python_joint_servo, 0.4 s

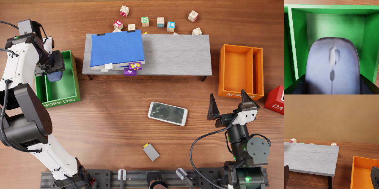R joints 1 0 0 0 -7 0, 244 -227 203, 99 13 -1, 13 -99 -1, 95. L joints 15 114 87 -53 0 3, 398 362 86, 18 3 -98, 20 -98 0, 58. Camera 24 27 902, 31 1 -95, -2 -100 -2
right.servo_j([0.021, 0.005, 0.002, 0.001, -0.114, 0.006])
right.gripper.move(0.095)
left.servo_j([0.270, 1.985, 1.513, -0.927, 0.003, 0.054])
left.gripper.move(0.058)

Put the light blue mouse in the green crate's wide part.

left.servo_j([0.270, 2.042, 1.468, -0.877, 0.015, 0.052])
left.gripper.move(0.053)
